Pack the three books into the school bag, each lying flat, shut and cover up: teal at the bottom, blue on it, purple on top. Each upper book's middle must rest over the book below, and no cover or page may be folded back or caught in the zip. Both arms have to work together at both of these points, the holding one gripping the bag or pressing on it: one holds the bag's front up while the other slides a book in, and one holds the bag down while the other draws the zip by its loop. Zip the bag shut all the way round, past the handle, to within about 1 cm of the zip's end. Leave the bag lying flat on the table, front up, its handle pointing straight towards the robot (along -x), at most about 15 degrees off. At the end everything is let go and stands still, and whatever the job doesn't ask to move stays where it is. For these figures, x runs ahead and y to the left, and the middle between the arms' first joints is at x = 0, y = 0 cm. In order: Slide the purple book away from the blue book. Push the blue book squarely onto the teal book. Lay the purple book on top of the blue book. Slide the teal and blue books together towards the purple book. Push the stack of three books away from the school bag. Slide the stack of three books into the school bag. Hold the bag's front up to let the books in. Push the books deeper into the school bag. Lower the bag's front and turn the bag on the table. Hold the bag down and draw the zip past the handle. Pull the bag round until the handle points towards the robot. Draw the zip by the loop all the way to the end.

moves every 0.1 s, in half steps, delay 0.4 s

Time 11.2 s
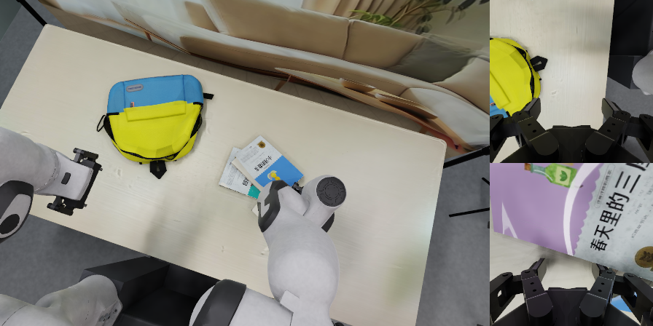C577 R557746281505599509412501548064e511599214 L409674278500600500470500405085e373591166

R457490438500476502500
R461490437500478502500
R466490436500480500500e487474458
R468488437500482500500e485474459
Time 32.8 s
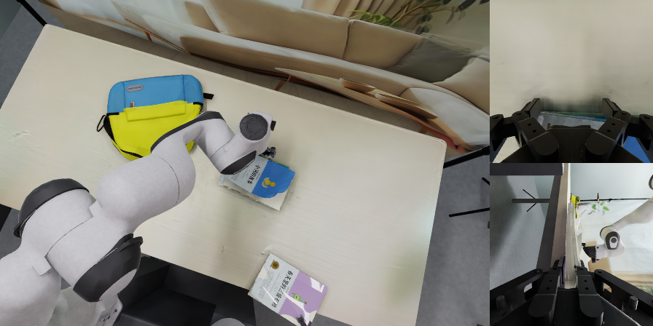C577 R545745188448500586500400501012e561628148 L512746323504599511595500468085e435622249

R500496502502500499540
R500496502502500499540
R500498502500500498540
R500502500500500498540
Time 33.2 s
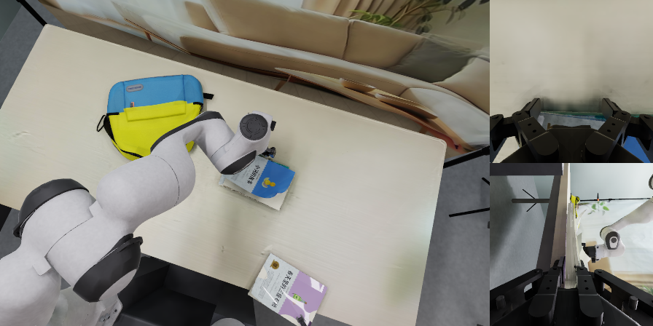C577 R545745188448500586501400501012e561628148 L511746323504599511595500468085e435622249

R500504498499500498540
R500506498499500498540
R500506498499500498537
R500506498497500497528
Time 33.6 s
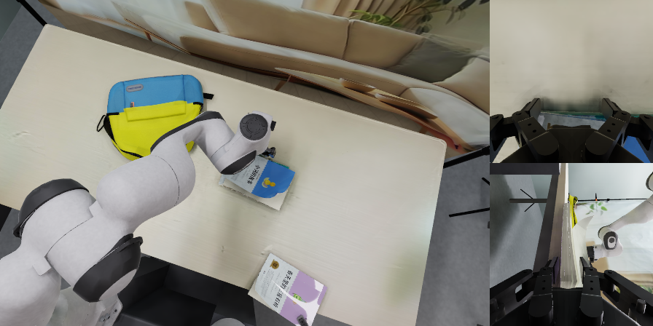C577 R545744188448499586501400499035e561628148 L511746323504599511595500468085e435622249

R500506498497500497520
R500506498497500497511
R500506498
R500506498
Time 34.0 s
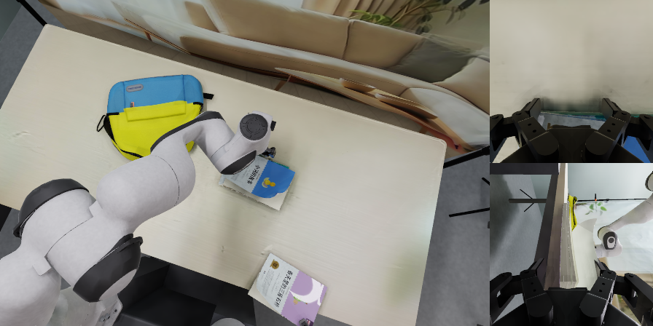C577 R545744188448498586502400499069e561628148 L511746323504599511595500468085e435622249

R500506498
R500506498
R500506498
R500506498
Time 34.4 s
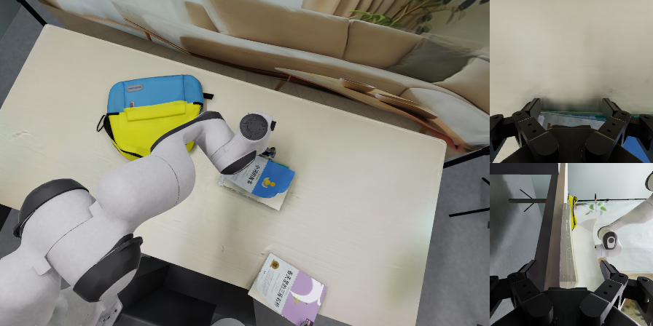C577 R545744188448499586501400499085e561628148 L511746323504599511595500468085e435622249

R500506498
hold
hold
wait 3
R495496503500510498500
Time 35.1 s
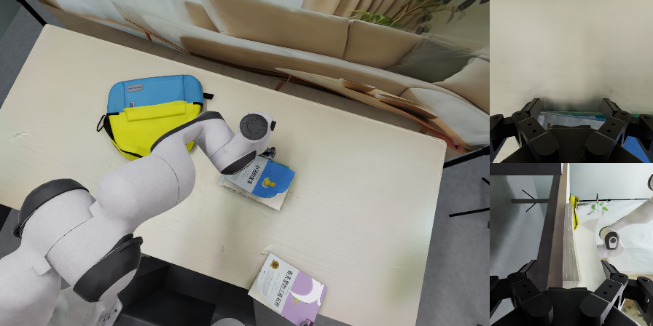C577 R545745188448500586501400500085e561628147 L511746323504599511595500468085e435622249

R490492508500520498500
R485490511500530498500
R482488514500540498500
R484490517500542498500
R484492517500544498500
R487496520500540498500
R489498520499536498500
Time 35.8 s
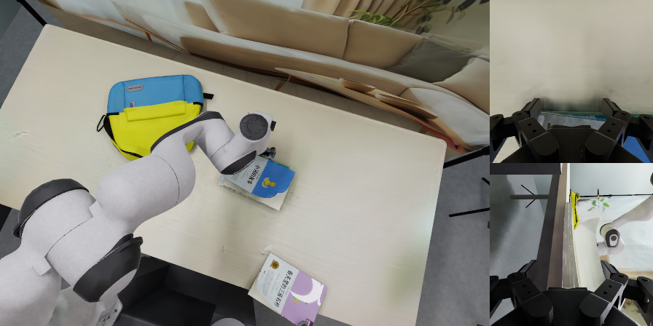C577 R544745189453500588501400500085e560627146 L511746323504599511595500468085e435622249

R493500519499532498500
R496502518499530498500
R496502518499530498500
R496504516499530498500
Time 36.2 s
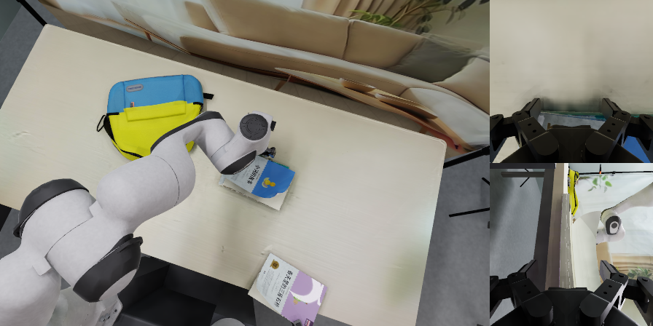C577 R541744190470499595501400500085e557626141 L511746323504599511595500468085e435622249

R500504510499524498500
R502504507499516498500
R506504501499512498500
R508504502499508498500
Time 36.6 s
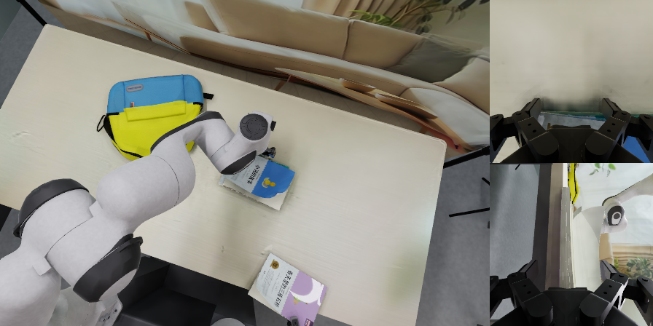C577 R539744193482499598501400499085e556625139 L511746323504599511595500468085e435622249

R508506502499508498500
R508506502499508498500
R508506502499508498500
R508504502499508498500
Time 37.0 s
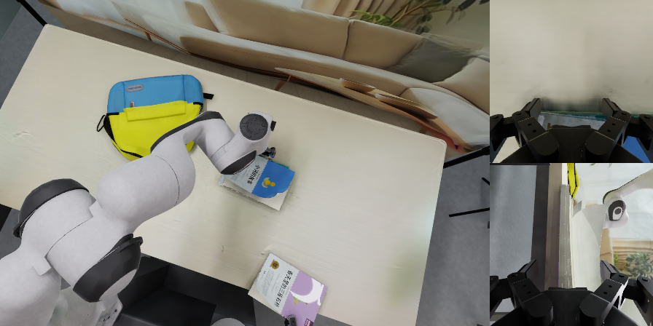C577 R538744194487499599501400499085e555625137 L511746323504599511595500468085e435622249

R508504502498508500500
R506504501498506500500
R504504499
R504504499
R504504499
R504504499
R504504501
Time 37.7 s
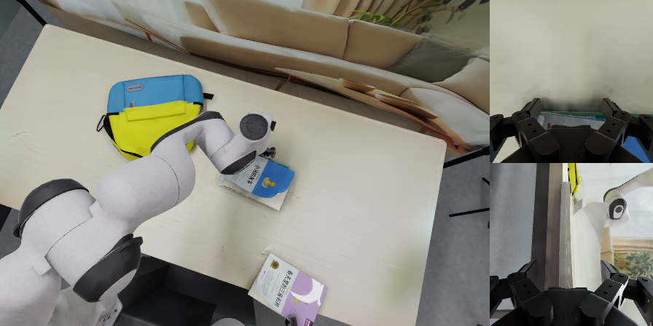C577 R538744194488499599501400499085e555625137 L511746323504599511595500468085e435622249

hold
hold
hold
hold
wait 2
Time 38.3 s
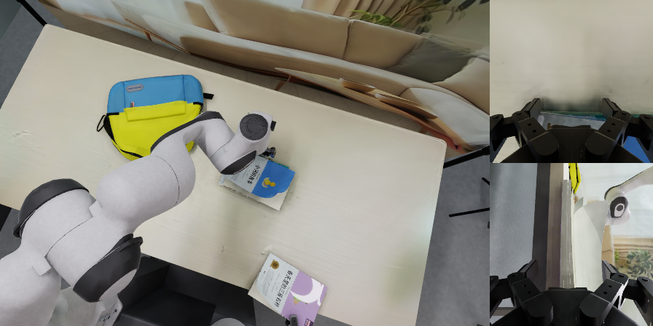C577 R539744194490500599500400500085e555625137 L511746323504599511595500468085e435622249

hold
hold
hold
R498500500500498500460 L495502495498502500500
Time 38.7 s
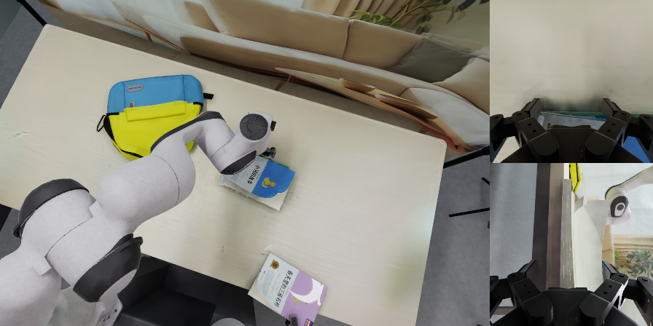C577 R539744194491500600500400500085e555625137 L511746323504599511595500468085e435622249

R498500500500498500460 L489504487496502501500
R498500500500498500460 L482504481496496501500
R500500500500498500460 L475504476496490501500
R500500500500498500460 L469502468498484501500
R500500500500498500460 L464502463498478500500
R500500500500498500460 L464502454498474500500
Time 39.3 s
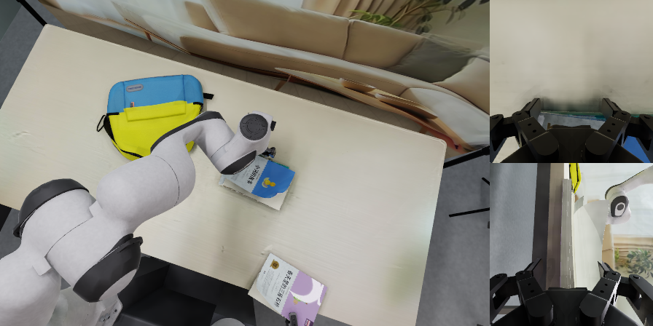C577 R539745194491500600500400500068e555625137 L511746323503599511595500468085e435622249

R500500500500498500464 L463502450499472498500
R500500500500500500474 L464502446500472498500
R500498502500500500483 L464500444500472498500
R501478502502500500488 L466500443500472498500
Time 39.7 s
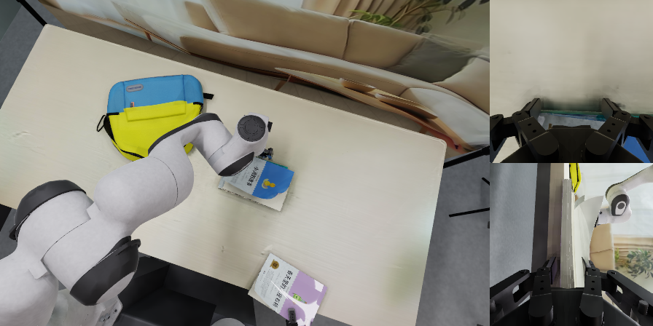C577 R539745194491500600500400500031e555625137 L508746321502599510597501474085e435620248

R502456500502500500488 L468500443500472498500
R518432502500494500488 L473500442500474498500
R534408502498488501490 L475500443500476498500
R533414502497488503490 L480500454500482498500
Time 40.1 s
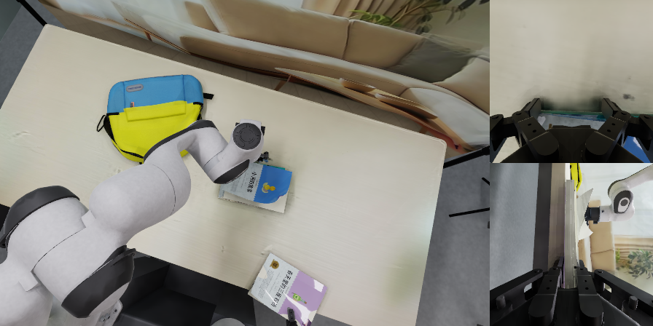C577 R539745194490501600500400501012e555625138 L504746315500600510599501487085e434616244

R543406502497482505490 L483500459501486496500
R547404501494478507490 L485500461501486496500
R554400498494476509490 L486502462501486496500
R542416498496478507490 L488502466500488498500
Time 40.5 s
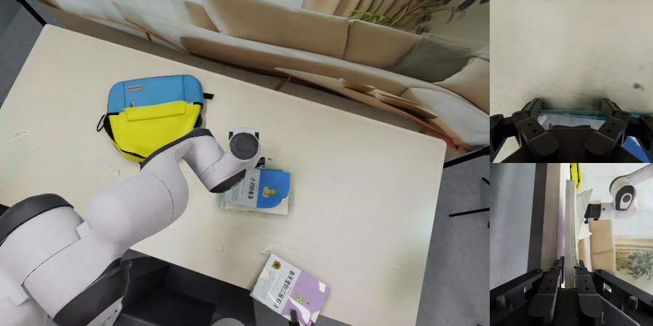C577 R541741194489503599499400503012e553620140 L501746309499600510600501499085e434613240

R546416497496478507490 L490502465500490498500
R548418495496476509490 L490502463500490498500
R555414495493472511490 L491504459500490498500
R545426494496476509490 L492504463500492498500
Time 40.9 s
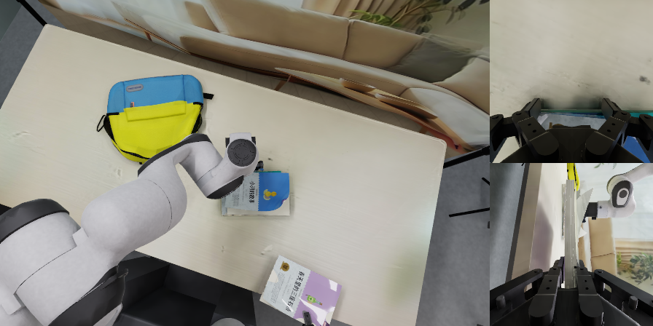C577 R549732194481508598500400508012e547609147 L500746305498600510600501506085e434611238

R548424495494474509490 L493504461501492496500
R550420496493474511490 L493504461501492496500
R555416493493472513490 L492504457501490496500
R545428492493476511490 L492504463500492498500
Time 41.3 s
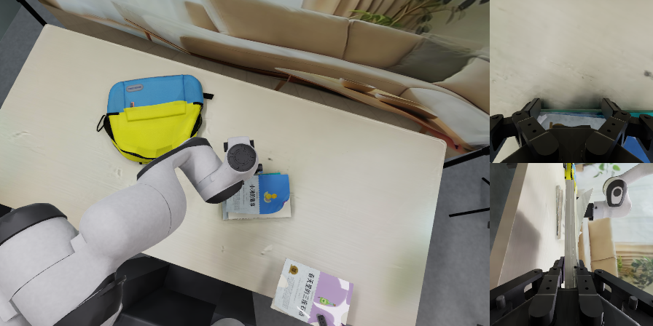C577 R558723194472511595500401512012e542603152 L499746302498600510599501510085e434609236

R527446492496482509490 L494504455500492498500
R506466491498488508490 L496504450500490498500
R494476490502492509490 L497504444500490498500
R488480489502494509490 L498504438500490498500
